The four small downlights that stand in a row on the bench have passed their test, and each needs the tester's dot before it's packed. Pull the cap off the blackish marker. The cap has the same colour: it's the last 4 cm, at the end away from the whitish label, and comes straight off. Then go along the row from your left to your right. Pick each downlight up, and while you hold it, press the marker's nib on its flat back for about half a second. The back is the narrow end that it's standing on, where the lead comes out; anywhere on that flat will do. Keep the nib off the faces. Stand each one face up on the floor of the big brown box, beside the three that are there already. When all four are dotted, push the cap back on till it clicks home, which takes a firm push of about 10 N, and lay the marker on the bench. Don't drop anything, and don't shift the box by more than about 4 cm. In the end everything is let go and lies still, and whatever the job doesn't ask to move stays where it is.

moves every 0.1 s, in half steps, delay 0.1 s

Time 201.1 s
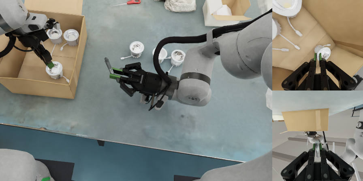C565 R491673348402497522478500402015e581564295 L428700368531591473566459437009e423558300

hold
L501498496
L501498496
L501498496
L501498496
L501498496
L501498496
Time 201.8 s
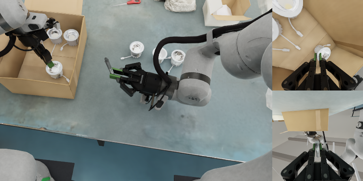C565 R491673348402497522478500402015e581564295 L428700368531591473566459437009e423558300

L501498498
hold
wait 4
L499500498500498500518
L499502498500498500518
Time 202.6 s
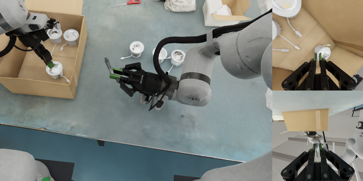C565 R491673348402497522478500402015e581564295 L428700368530591472566459437009e423558300

L499500498500498500518
L500500500500498500508
L498488501
L497474503
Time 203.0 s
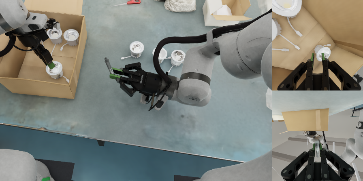C565 R491673348402497522478500402015e581564295 L428700368530591472566459437027e423558300

L495446506501500502500
L494422506503500503500
L497386503509498508511
L503362497512496513511
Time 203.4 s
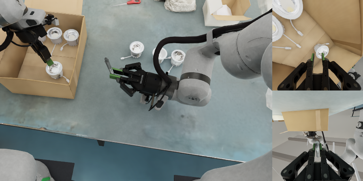C565 R491673348402497522478500402015e581564295 L427694369530591472565459436029e423556297

L529356498516496518519
L556362498521496521511
L582406500518498519518
L595450503516498518509
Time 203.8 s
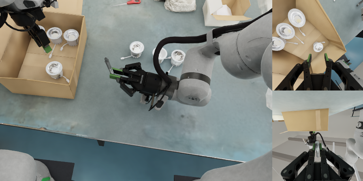C565 R491673348402497522478500402015e581564295 L431674372522595480569470434050e424551283

L596486506513498517508
L565506507512498511500
L563514514512496511509
L565514522512496511509
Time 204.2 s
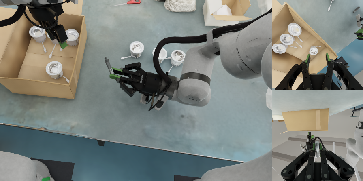C565 R491673348402497522478500402015e581564295 L443668373516597484570478432058e426549277

L578514529514496512506
L564514524511498509500
L569514529511498509508
L573514534511498509508
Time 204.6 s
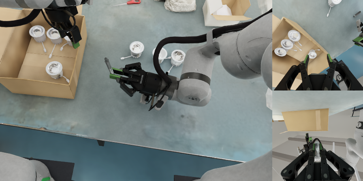C565 R491673348402497522478500402015e581564295 L454669375510599489571485431068e428549277

L586514543514498510508
L570512537511498507500
L574518538511498507509
L577520541511496507509
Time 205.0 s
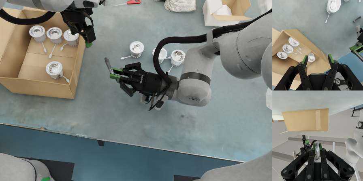C565 R491673348402497522478500402015e581564295 L463669377505600493572491431076e431550279

L589524546513496509507
L574522538511498507500
L578528537507498504500
L579534541
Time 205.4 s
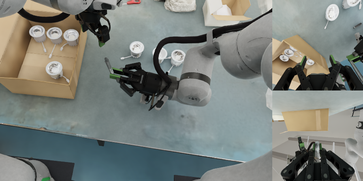C565 R491673348402497522478500402015e581564295 L473670381500600497572498431084e434551283

L589540544
L572536539
L576542537
L581548538
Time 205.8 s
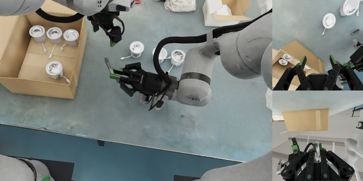C565 R491673348402497522478500402015e581564295 L484674384499600498572500431085e438554290

L590554542
L574546536
L578548537
L581550538
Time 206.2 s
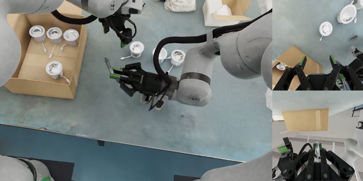C565 R491673348402497522478500402015e581564295 L494679387499600498572500431085e442559297

L585552539
L575546534
L570546531
L561540529
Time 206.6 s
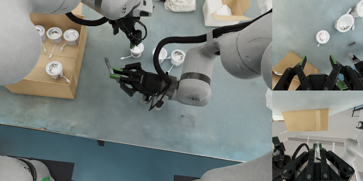C565 R491673348402497522478500402015e581564295 L503684390498600499572500431085e446563303

L557536529
L551532524e532534528
L546530521e528532523
L539526517
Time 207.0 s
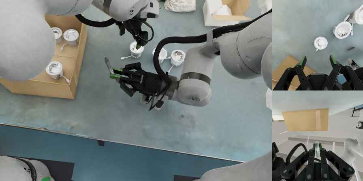C565 R491673348402497522478500402015e581564295 L509688393498600499572501431085e449567306

L536524516
L531522513
L529522514
L529524512
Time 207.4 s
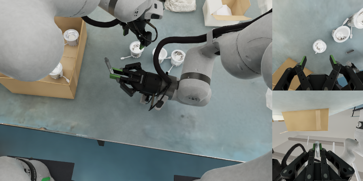C565 R491673348402497522478500402015e581564295 L512690394498600500572501430085e452570308

L526520509
L521518506
L516516505
L512514505
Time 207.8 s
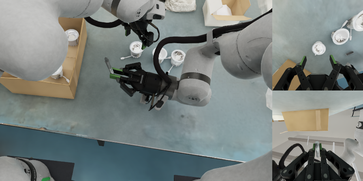C565 R491673348402497522478500402015e581564295 L514691395499600500572501431085e453571309

L512512505
L509512503
L509508503
L507506502
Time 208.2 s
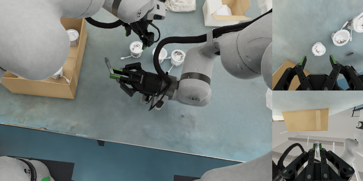C565 R491673348402497522478500402015e581564295 L515692396499600500573501431085e453572310

L506502500
L504500501
hold
hold
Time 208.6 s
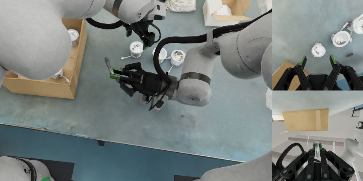C565 R491673348402497522478500402015e581564295 L516693396500600500573500432085e454573310

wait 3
L499514498
L501530498
L501544498
L501552498
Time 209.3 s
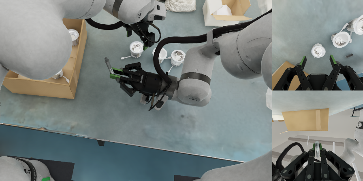C565 R491673348402497522478500402015e581564295 L516694396500600500573500432085e454573311

L499542498
L498536499
L498528499
L498522499
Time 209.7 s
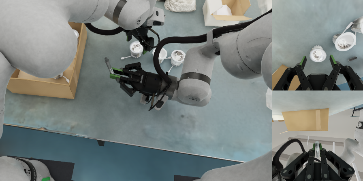C565 R491673348402497522478500402015e581564295 L516701396500600499573499432085e455576313

L498520499
L497520497
L497518497
L497518497
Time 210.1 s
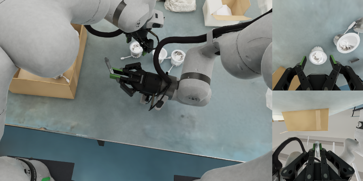C565 R491673348402497522478500402015e581564295 L516703396501600499573499432085e456577314

L495518497
L495514497501502502460
L495508497501502502460
L497504497501502502460
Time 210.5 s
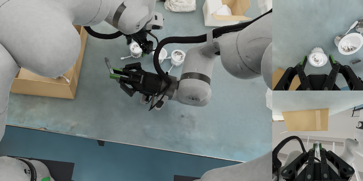C565 R491673348402497522478500402015e581564295 L516706396501600499573499432077e456578314

L498502499502502501460
L498502499502502501460
L498502499502502501460
L495502497501502502460
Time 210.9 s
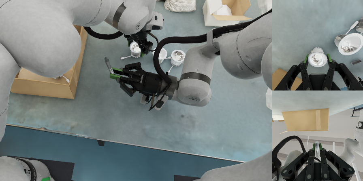C565 R491673348402497522478500402015e581564295 L516706396501600499573499432066e456578314

L495502497
L495502497
L495502497
L495502497
L495502497
L495502497
